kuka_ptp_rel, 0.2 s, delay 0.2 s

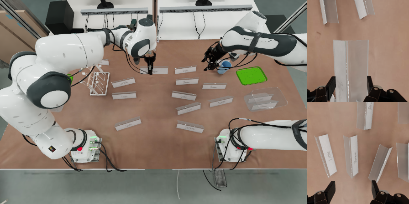R joints 10 -8 6 -133 23 128 89, 469 -325 253, -1 29 -96, -100 -5 -1, 69. L joints -41 25 -6 -95 1 120 -135, 466 43 212, -2 -3 -100, 100 -3 -2, 61. Camera -53 22 936, 35 1 -94, -1 -100 -1

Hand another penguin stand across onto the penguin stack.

R: PTP_REL {A1 1.38, A2 1.23, A3 1.66, A4 1.74, A5 -0.45, A6 0.57, A7 3.72}
R: GRIP(69.7)
L: PTP_REL {A1 0.09, A2 0.11, A3 -0.15, A4 0.16, A5 0.10, A6 -0.15, A7 -0.05}
L: GRIP(19.9)
